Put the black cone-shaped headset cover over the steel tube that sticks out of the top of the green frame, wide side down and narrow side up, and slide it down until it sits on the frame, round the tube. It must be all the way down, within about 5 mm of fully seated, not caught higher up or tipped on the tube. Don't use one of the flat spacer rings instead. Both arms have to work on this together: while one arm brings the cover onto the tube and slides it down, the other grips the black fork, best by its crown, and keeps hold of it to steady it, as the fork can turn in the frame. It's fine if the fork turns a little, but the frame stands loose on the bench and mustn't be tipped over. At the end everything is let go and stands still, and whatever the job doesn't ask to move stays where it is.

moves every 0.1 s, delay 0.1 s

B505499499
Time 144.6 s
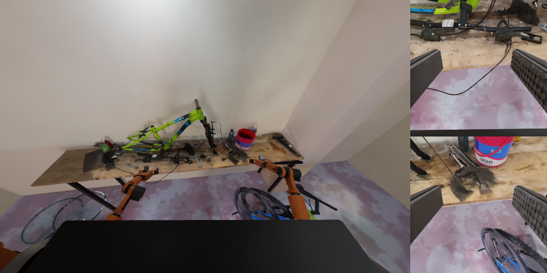C542 R603690395500566575600499500072e607650256 L399701378496566575600503503072e399653238 E500541

B510498499
R498501501 B515498499
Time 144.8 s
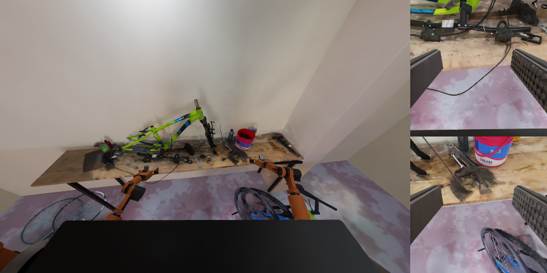C542 R603690396500566575600499500072e607650257 L399701378496566575600503503072e399653238 E500541

R498501501 B518497499
B519497500
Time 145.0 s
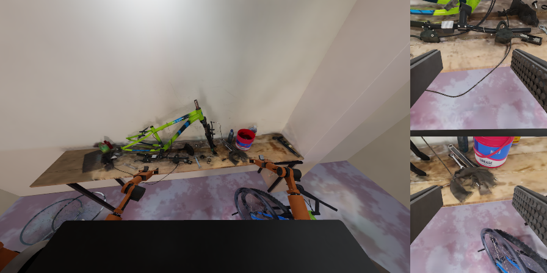C542 R603690396500566575600499500072e607650257 L399701378496566575600503503072e399653238 E500541

B520497500
B520497500
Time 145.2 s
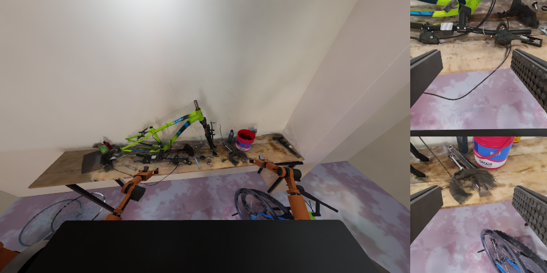C542 R596689395500566575600499501072e601649256 L393701377496566575600503503072e393652236 E500541

B520497500
B520497500
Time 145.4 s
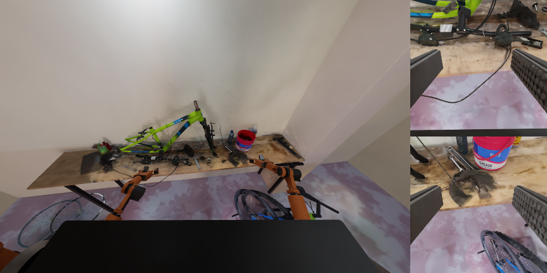C541 R600689398501566575600499499072e603649259 L396701383497566575600503502072e394652243 E500541

B519496500
B519496500
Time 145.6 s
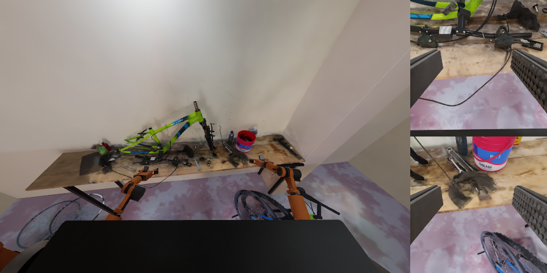C541 R601688397500566575600499500072e606648258 L398700379496566575600503503072e398651239 E500541

B519496500
B519497500
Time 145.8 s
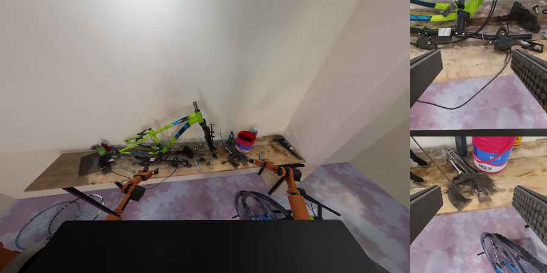C541 R606687394501566575600499500072e609647255 L402698378496566575600503502072e401650238 E500541

B520497500
B520497500
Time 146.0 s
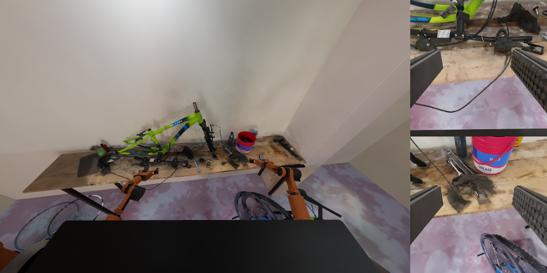C541 R599688403501566575600499500072e602647264 L395699387496566575600503503072e394650246 E500541

B520497500
B520496500
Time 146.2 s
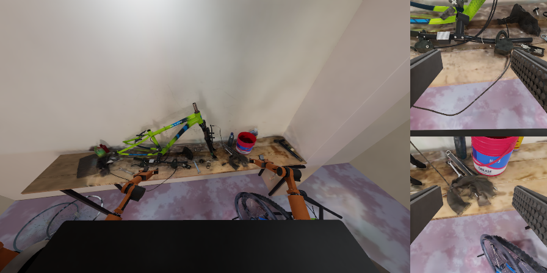C542 R602690396501566575600499499072e605650257 L398701381497566575600503502072e396653240 E500541

B519496500
B519496500
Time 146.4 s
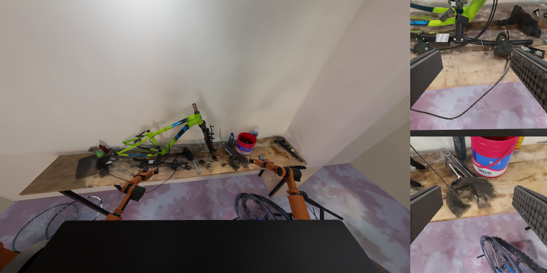C542 R601695393500566575600499500072e605654254 L397706376496566575600503503072e397657236 E500541

B519497500
B519497500
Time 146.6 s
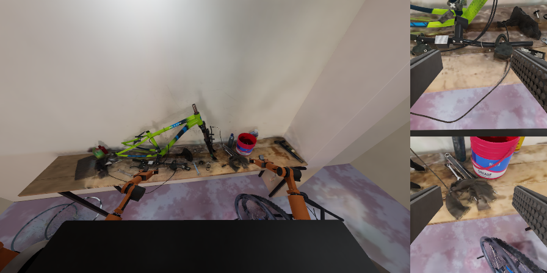C542 R601695394500566575600499500072e605655255 L397706376496566575600503503072e397658236 E500541

B520497500
B520497500
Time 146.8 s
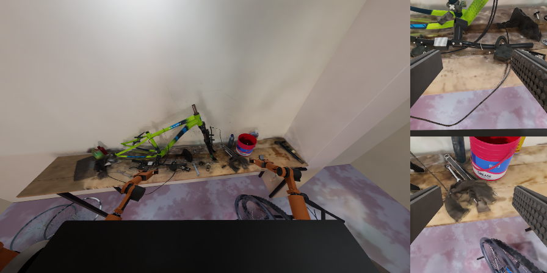C541 R599688395501566575600499499072e602648256 L395699379497566575600503502072e393651239 E500541

B520496500
B520496500
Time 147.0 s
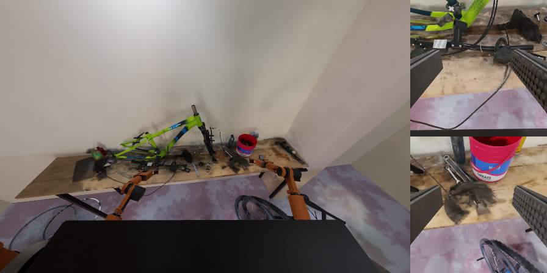C542 R602690397501566575600499500072e606650258 L398701380496566575600503503072e397653240 E500541

B519496500
B519497500
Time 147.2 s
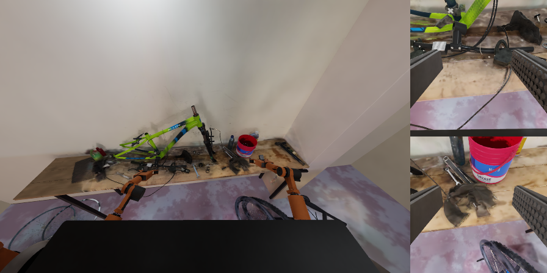C542 R598693398500566575600499500072e603653259 L395704380496566575600503503072e395656239 E500541

B519497500
B519497500
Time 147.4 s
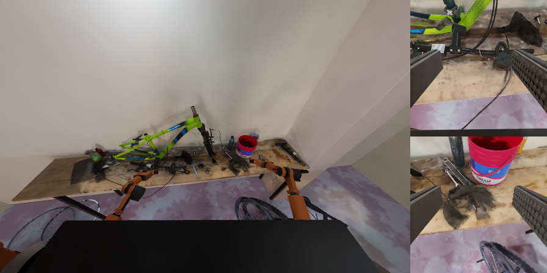C541 R600688400500566575600499500072e604648261 L396700382496566575600503503072e395651242 E500541

B520497500
B520497500
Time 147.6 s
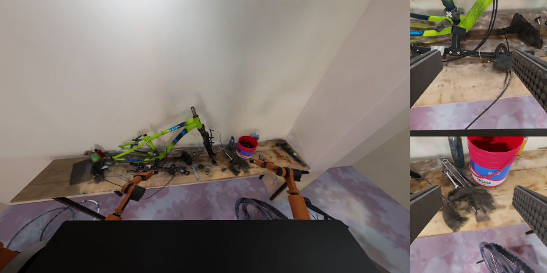C541 R601686398500566575600499501072e606646259 L397698379496566575600503503072e398649239 E500541

B520496500
B520496500
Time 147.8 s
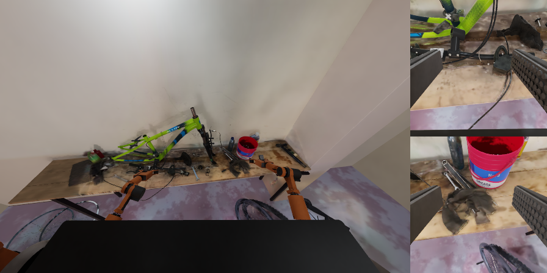C542 R598691401500566575600499500072e602651262 L394702384496566575600503503072e394654244 E500541

B519496500
B519497500
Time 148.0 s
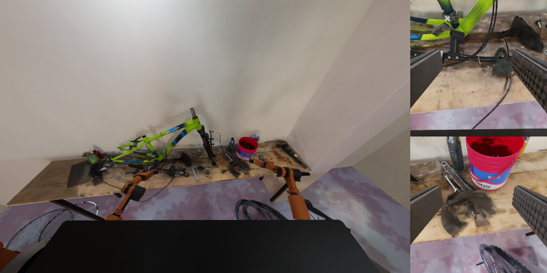C541 R599687395501566575600499499072e601647256 L394699380497566575600503502072e393650239 E500541

B519497500
B519497500
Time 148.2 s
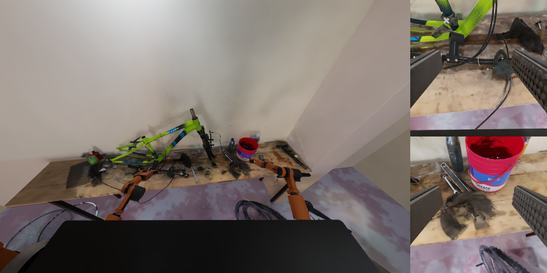C542 R601692397500566575600499500072e605652258 L397704380496566575600503503072e396655240 E500541

B520497500
B520496500
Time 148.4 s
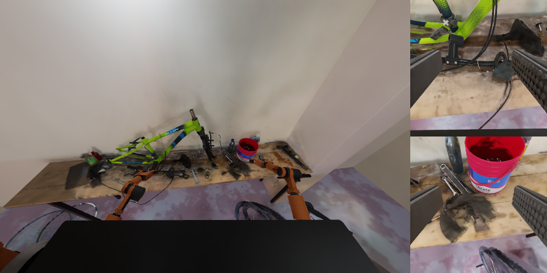C541 R603687398500566575600499500072e607647259 L399699380496566575600503503072e398650240 E500541

B520496500
B520496500
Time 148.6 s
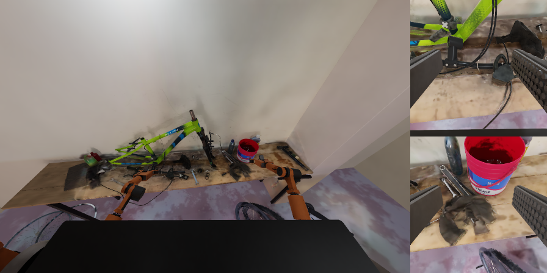C542 R604694399500566575600499500072e609654260 L401705382496566575600503503072e401657241 E500541

B519497500
B519497500
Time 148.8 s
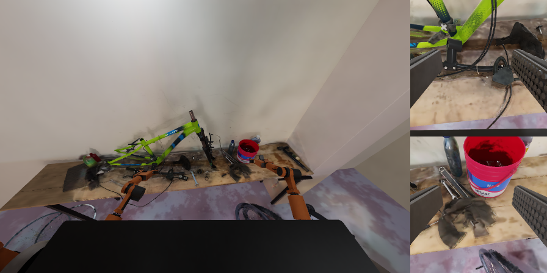C541 R600687397500566575600499500072e604647258 L396698379496566575600503503072e396649239 E500541

B519497500
B519497500
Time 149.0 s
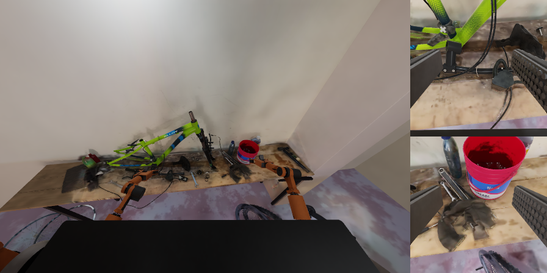C541 R601689396500566575600499500072e605649257 L397700379496566575600503503072e396651239 E500541

B520496500
B520496500
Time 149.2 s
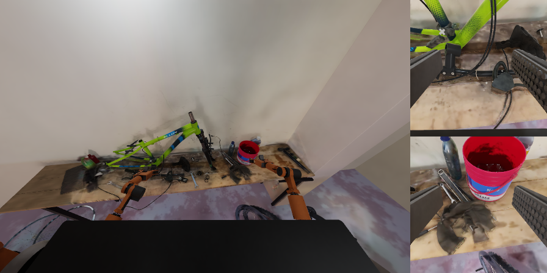C542 R603691395501566575600499499072e606651256 L399702379497566575600503502072e397654238 E500541

B520496500
B520497500
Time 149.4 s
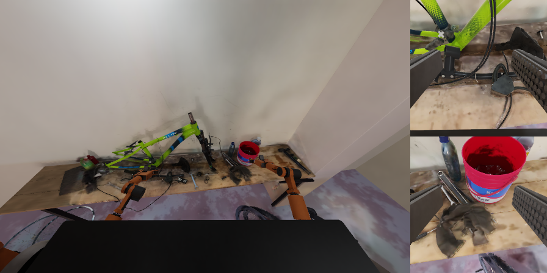C542 R601691396500566575600499500072e605650257 L397702378496566575600503503072e397653238 E500541

B519497500
B519497500
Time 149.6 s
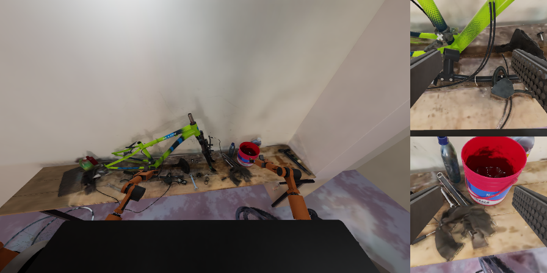C542 R602693395500566575600499500072e607653256 L399704377496566575600503503072e399656237 E500541

B519497500
B519497500
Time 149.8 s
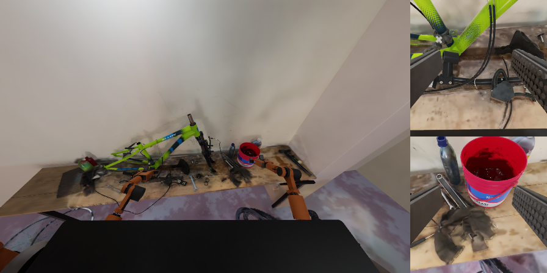C541 R603688394500566575600499500072e607648255 L399700376496566575600503503072e399651236 E500541

B520496500
B520496500
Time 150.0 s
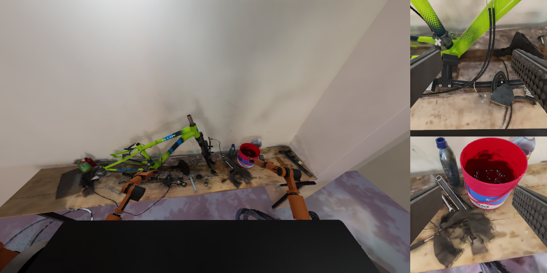C541 R603692399500566575600499500072e607652260 L399703381496566575600503503072e399654240 E500541

B520496500
B520497500
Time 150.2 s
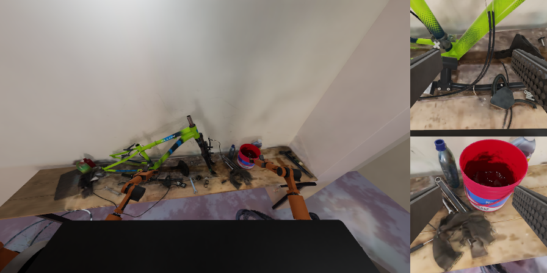C542 R602689393501566575600499500072e605649254 L398701376496566575600503502072e397652236 E500541

B519497500
B519497500
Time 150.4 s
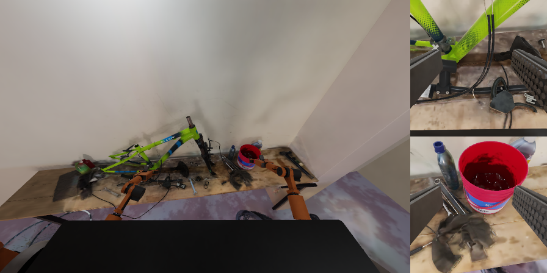C541 R602687397500566575600499500072e606647258 L398699379496566575600503503072e398650239 E500541

B519497500
B520496500
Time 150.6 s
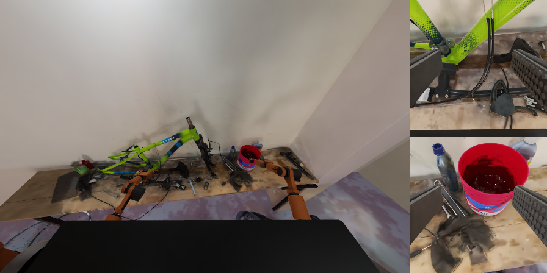C542 R601693391501566575600499500072e604653252 L397704374496566575600503503072e396655234 E500541

B520496500
B520496500
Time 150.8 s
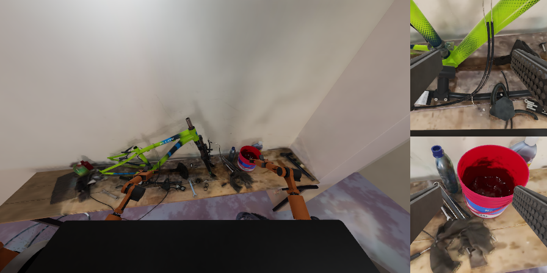C542 R605691395500566575600499501072e610650256 L401702377496566575600503503072e401653237 E500541

B520497500
B519497500
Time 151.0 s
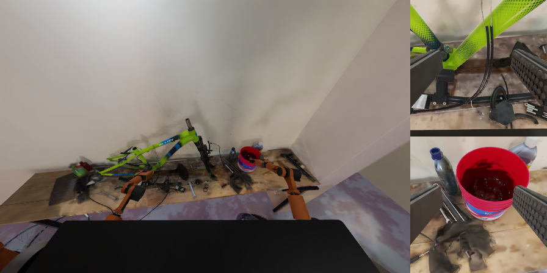C542 R602690396500566575600499500072e606650257 L398702379496566575600503503072e397653238 E500541

B519497500
B519497500
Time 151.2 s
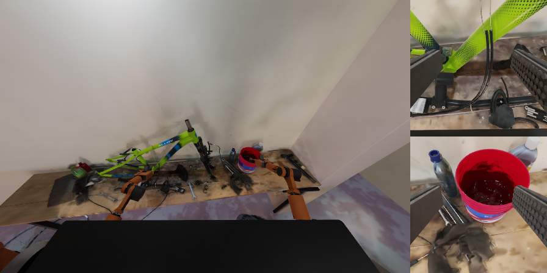C541 R599687394501566575600499499072e602647255 L395699379497566575600503502072e393650239 E500541

B519496500
B520496500
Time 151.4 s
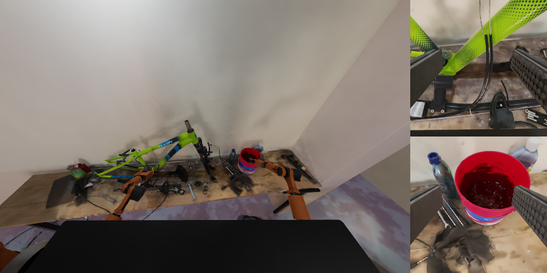C541 R601689398500566575600499500072e606649259 L398700380496566575600503503072e397652240 E500541

B520496500
B520497500
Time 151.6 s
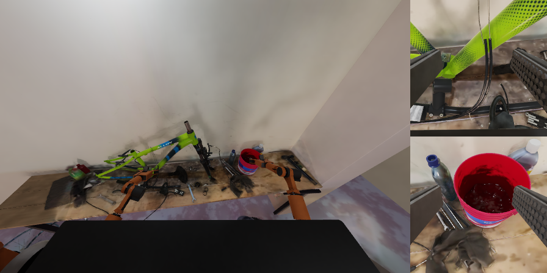C542 R602690396501566575600499500072e605650257 L398702379496566575600503502072e397653239 E500541

B520497500
B515498500
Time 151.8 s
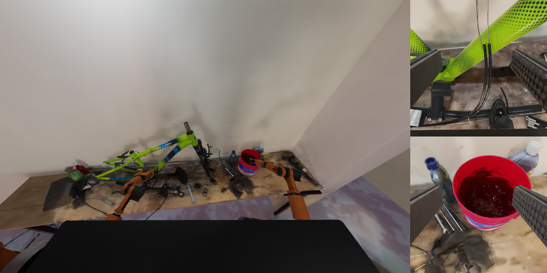C542 R601691396501566575600499500072e605650257 L397702380496566575600503502072e396653239 E500541

B509498500
B505498500
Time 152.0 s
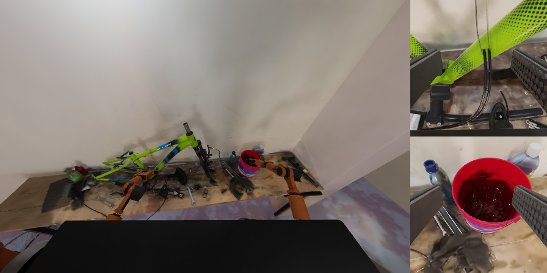C543 R602692392500566575600499500072e606652253 L398703375496566575600503503072e398654235 E500541

hold
hold
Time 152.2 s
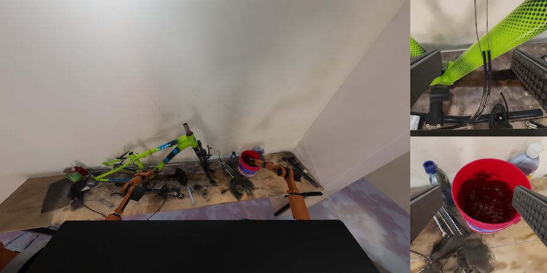C543 R602692392500566575600499500072e606652253 L398703375496566575600503503072e398654235 E500541

hold
hold
R491496494501499499485 L507503499499502500488
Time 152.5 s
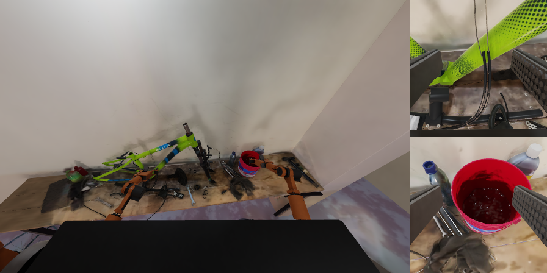C543 R602692392500566575600499500072e606652253 L398703375496566575600503503072e398654235 E500541

R482491489502498499485 L515506497497503500488
R470488482503498499489 L525510496495505501491
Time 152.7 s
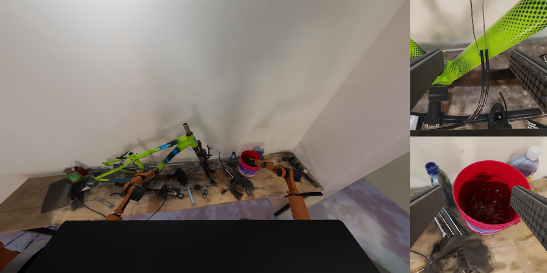C543 R600690391500565576600498501063e605652251 L400704374497567575600503501065e398655235 E500541

R464484478504497498500 L530512495495506501500
R456482473504496497500 L536513494494507501500
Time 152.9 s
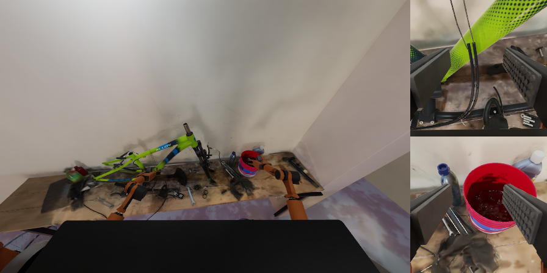C543 R593687387500563578600497502055e602653247 L405706373499569572600504497058e398655236 E500541

R453480471505496497500 L539515494493508501500
R451479470505496497500 L540515494493508501500
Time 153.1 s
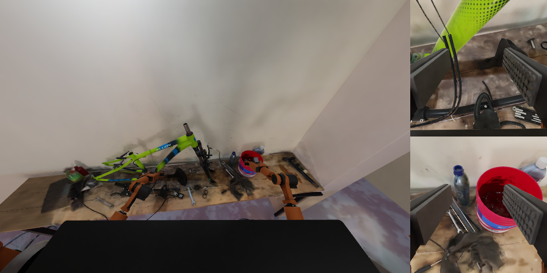C543 R584682381499560580600495505056e597654241 L413710372503573568600505491058e400655238 E500541

R452479470505496497500 L540515493493508501500
R450479472505496497500 L540515492493508501500
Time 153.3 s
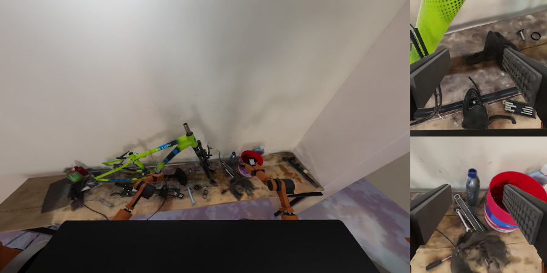C543 R574678375498557582599492508056e592655234 L421713370506576564599505485058e401655241 E500541

R449479474505496497500 L540515492493507501500
R447480477505496498500 L540516492494507501500
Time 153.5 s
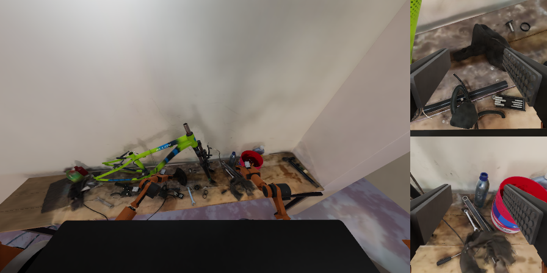C543 R564673369497554584599489511056e586655228 L430716369509580560598505479058e404655244 E500541

R446481480505497498500 L540516492494508501500
R444481484505497497500 L539516491493507502500
